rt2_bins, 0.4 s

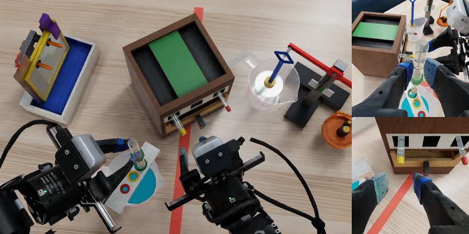R 292 -18 127, 71 50 -50, 58 -81 1, 28. L 252 64 230, 62 -69 -38, -74 -67 0, 13. Camera 132 -12 818, 28 4 -96, 13 -99 0

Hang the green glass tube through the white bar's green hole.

0 128 128 128 128 128 128 177 130 131 122 127 128 128 255
